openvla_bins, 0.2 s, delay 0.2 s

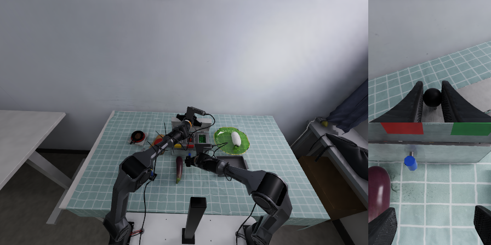R 73 221 840, -4 26 97, 100 1 4, 79. L 46 -39 874, 26 -36 90, 93 35 -13, 18. Camera 865, 2 -70 -71

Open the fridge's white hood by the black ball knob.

111 133 127 128 127 128 203 128 123 135 132 128 128 10
